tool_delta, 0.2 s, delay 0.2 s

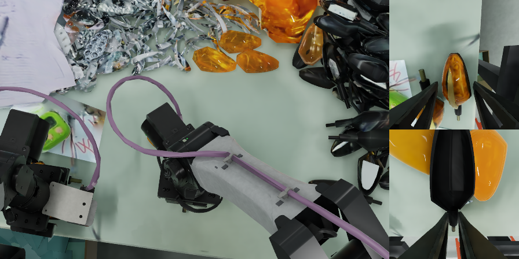R 59 811 181, 0 100 -1, 99 0 -11, 16. L -173 812 153, 19 98 0, -17 3 -98, 62. Camera 839, 8 93 35, 100 -9 0

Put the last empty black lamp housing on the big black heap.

R500504473498500507484 L500500500
